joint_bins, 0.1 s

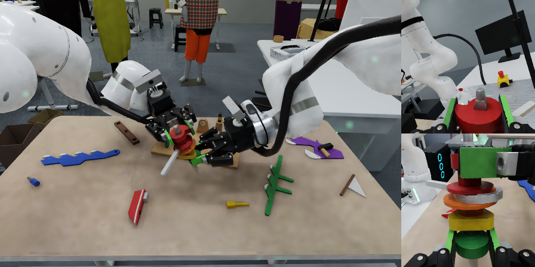R joints 40 3 -16 -137 88 107 -138, 368 7 143, -25 94 -25, 97 26 2, 40. L joints -10 36 -13 -89 -58 55 150, 357 37 222, -92 -39 7, -40 87 -29, 52. Camera -75 5 557, 79 -3 -61, -2 -100 2

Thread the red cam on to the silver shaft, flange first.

128 128 128 128 128 128 128 1 128 127 128 127 128 128 128 50
